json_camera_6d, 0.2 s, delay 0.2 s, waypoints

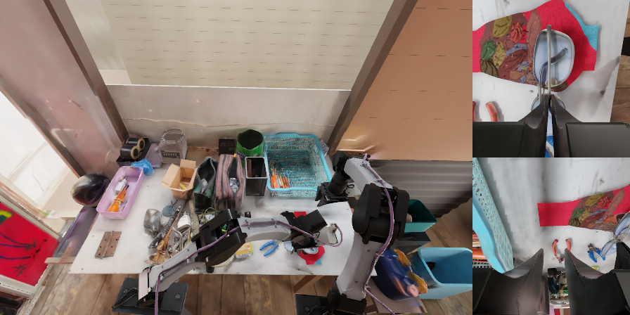R 361 193 863, -2 73 68, 3 68 -73, 25. L 264 354 810, 51 54 67, 0 78 -62, 3. Camera 885, 3 -68 -73
{"right": {"position": [0.361, 0.193, 0.863], "rotation": [0.999, -0.008, 0.039, 0.034, 0.678, -0.734], "gripper": 0.025}, "left": {"position": [0.264, 0.354, 0.810], "rotation": [0.859, -0.321, -0.399, 0.002, 0.781, -0.624], "gripper": 0.003}}

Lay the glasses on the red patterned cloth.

{"right": {"position": [0.362, 0.193, 0.863], "rotation": [0.999, -0.004, 0.032, 0.026, 0.687, -0.726], "gripper": 0.026}, "left": {"position": [0.313, 0.363, 0.815], "rotation": [0.816, -0.370, -0.445, 0.024, 0.790, -0.613], "gripper": 0.000}}
